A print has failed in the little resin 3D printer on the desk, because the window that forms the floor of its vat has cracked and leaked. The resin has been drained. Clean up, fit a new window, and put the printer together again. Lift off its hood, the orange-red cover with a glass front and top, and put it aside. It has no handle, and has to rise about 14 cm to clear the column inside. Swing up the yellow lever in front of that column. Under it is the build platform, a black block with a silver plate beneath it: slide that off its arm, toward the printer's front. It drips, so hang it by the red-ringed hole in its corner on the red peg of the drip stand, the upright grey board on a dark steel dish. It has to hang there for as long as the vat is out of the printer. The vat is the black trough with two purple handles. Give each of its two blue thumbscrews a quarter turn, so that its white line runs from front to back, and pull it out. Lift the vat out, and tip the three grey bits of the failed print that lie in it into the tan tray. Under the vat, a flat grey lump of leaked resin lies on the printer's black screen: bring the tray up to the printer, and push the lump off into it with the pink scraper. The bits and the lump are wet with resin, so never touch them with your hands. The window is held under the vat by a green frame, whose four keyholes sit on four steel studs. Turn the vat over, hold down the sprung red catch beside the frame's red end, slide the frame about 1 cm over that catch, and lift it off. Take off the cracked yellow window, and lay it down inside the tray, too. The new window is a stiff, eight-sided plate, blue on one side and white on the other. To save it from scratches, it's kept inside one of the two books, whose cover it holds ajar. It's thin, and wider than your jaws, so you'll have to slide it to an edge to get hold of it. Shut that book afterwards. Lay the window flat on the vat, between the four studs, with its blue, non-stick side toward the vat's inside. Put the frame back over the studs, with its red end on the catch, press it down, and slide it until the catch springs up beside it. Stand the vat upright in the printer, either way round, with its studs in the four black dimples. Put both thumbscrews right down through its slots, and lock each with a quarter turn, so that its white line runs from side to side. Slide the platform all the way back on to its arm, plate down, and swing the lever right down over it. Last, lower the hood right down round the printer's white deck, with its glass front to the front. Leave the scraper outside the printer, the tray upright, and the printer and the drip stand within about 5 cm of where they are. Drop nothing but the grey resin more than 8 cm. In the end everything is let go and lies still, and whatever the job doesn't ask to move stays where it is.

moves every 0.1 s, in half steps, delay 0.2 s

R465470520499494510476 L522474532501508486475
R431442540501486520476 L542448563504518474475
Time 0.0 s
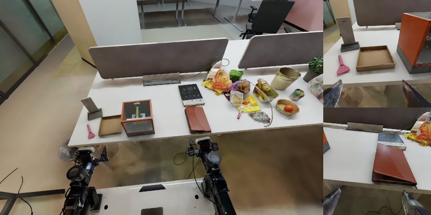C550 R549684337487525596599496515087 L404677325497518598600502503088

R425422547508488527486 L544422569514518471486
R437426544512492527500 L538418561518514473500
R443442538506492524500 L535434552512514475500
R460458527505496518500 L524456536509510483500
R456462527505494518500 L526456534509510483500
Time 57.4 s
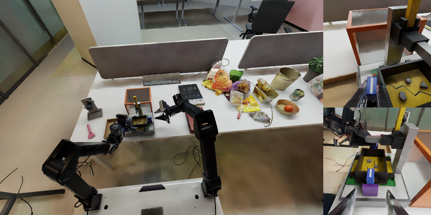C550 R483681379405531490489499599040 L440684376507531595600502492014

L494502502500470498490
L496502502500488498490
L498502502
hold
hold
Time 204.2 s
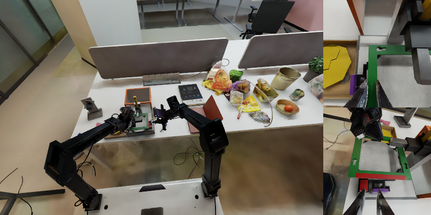C550 R480678367418557501491486599014 L445682369494577563599498511014

R502502506484494503500 L498506502
R502500504486494503500 L498506502
R502500502486494503500 L498506500
R502500504486496505500 L498506500
R502500502488496505500 L498506500
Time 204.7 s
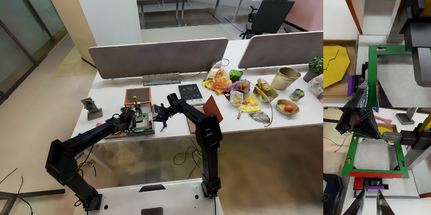C550 R481679371418557494489495599014 L445683370494577563599498512014

R500498496492496505500 L498504502
R499494492494498504500
R497492492496498504500
R499494492496498504500
R499494492
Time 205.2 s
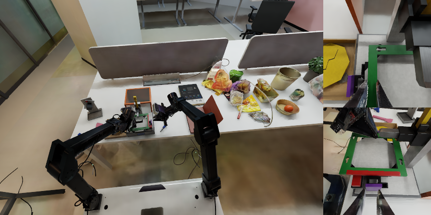C550 R481680372417556492489498599014 L445684370494577563599498512014

R498494494
R498496498
hold
hold
hold
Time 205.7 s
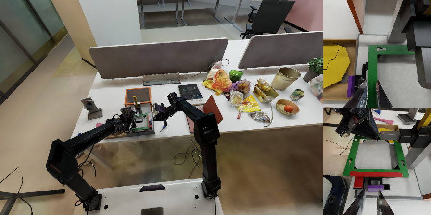C550 R481679371417554490488500599014 L445684370493577563599499512014

hold
L502504498
L502506496500498502490
L502508496
L502508498
L500510500
L500512500500500502490
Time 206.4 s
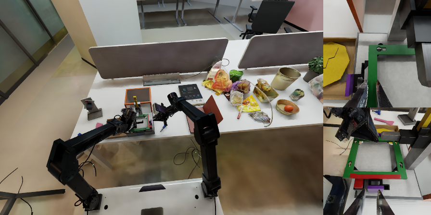C550 R481679371417554490488500599014 L445685369492577563599500513014

L500512500
L500512500
L498510500
L498506498
L498504498
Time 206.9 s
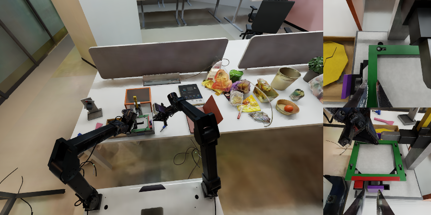C550 R481679371417554490488500599014 L445687369492577563599500513014

L498504498
L498504498
L498504498
L498504498
L498504498
L498504498
L498504498
L498504498
L498504498
L498502498
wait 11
R480504497500498500486 L498502498498500502540
R460510493500498500486 L498502498498500502540
R447512490 L504492500500500498540
R448514495502500498500 L514484501499504492522
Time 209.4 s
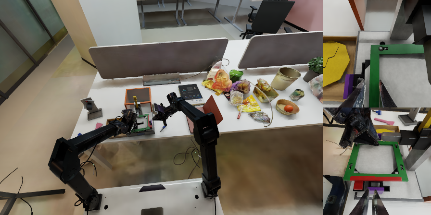C550 R477680370417554488486500599000 L443687369487576563599504516041

R470520502 L510476501500502494509
R486522505 L508466505
R499522508 L505466508506500494500
R503526508 L503466512508498495500
R503528508 L493470512511500493500
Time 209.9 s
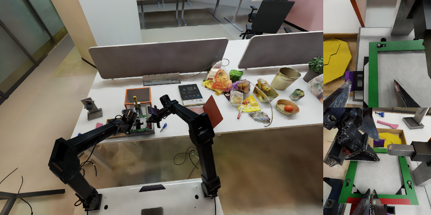C550 R470683368416553487485500599000 L444686367489580560599505513063

R503526508 L481470511513500493500
R503518508 L487474513513500493500
R504512506 L499476516513502491500
R506512506 L505478514513502491500
R506512504 L507484514511500491500
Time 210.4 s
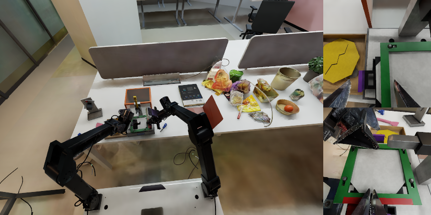C550 R470686369416553488485499599000 L440686367488579560599505513063

R506512504 L509490517511500493500
R506512504 L509490517511500493500
R506510504 L509494517511500493500
R506510504 L511496519511500493500
R506510504 L511498517511500493500
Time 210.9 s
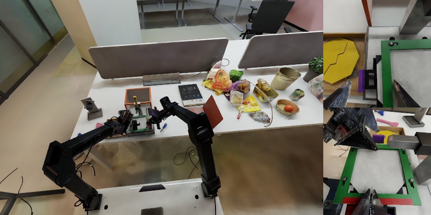C550 R470686369416553488485499599000 L439687366489579561599504513063

R506510504 L509500513508500495500
R504510504 L507498509504500494500
R504508504 L506498506
R504508504 L506498506
R504508504 L506498506
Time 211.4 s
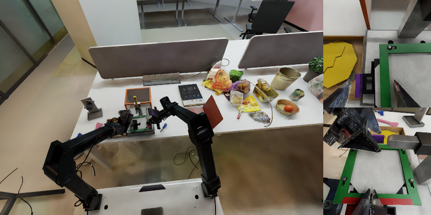C550 R470686369416553488485499599000 L440687368490577563599502513063

R504510504 L506498506
R506510504 L506498504
R506508504 L506498502
R504508504 L504498502
R504508502 L504498502
R504508502 L504498502
R504508504
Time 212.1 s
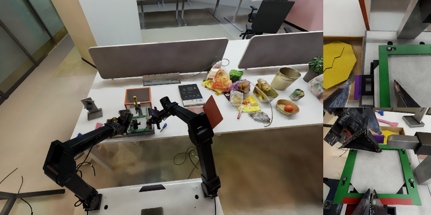C550 R470686369416553488485499599000 L440687368491577564599501513063

R504508504
R504508504 L500498500502500500463
R504508502 L500498500502500500463
R504508502 L500498500500500500476
R504508500 L504500498500502500488
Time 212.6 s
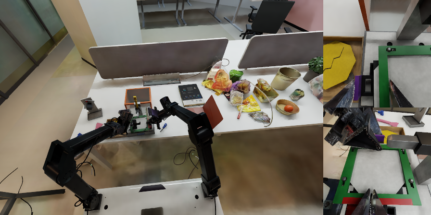C550 R469686369416553488485498599000 L440687369490576564599501514040

R504508500 L504500498500502500488
R504508500 L504500498500502500488
R504508500 L504500498
R504508500 L504500498
R504508500
R504508500
R504508500
R504508500
R504508500
R504508500
R504508500
R504508500
R504508500
R508492501498500496522 L504500500500502500514
R510474501498502496522 L502500500500502500511
R518462499498508500515 L500474500500500498508
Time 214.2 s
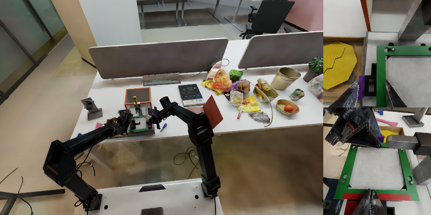C550 R470686369417554489486499599006 L440687369491576564599501513042

R524450496496514504500 L488450501500494498500
R512448495497526508500 L487434489509494487500
R496452496499534512500 L485430481520494475500
R486456495499536512500 L486440473522494467500
R484456497501536512500 L487444477524494466500
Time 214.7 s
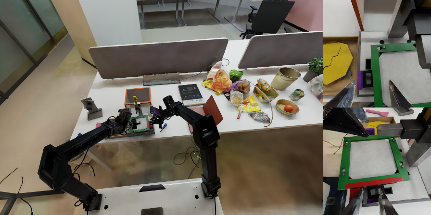C550 R476684370421561504506501600021 L443679363502576565599492507050

R486456497501538512500 L487444479524492464500
R486458497501538510500 L487442479524492464500
R486458497501538510500 L487440479524492464500
R488460497501536510500 L489440479525494462500
R488462497499536512500 L489442479525494462500
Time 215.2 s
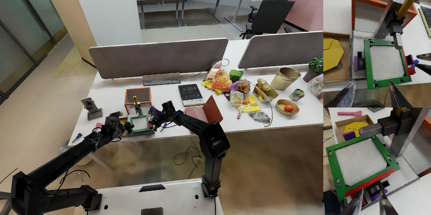C550 R477682370428562531540500591021 L444669354524563574593463501050

R488462495499536510500 L489442477525492462500
R486464495501534510500 L489440477523492461500
R486468495501532510500 L487438477523494461500
R486472495501524510500 L487440479523494461500
R486472495501516510500 L487446481520492465500
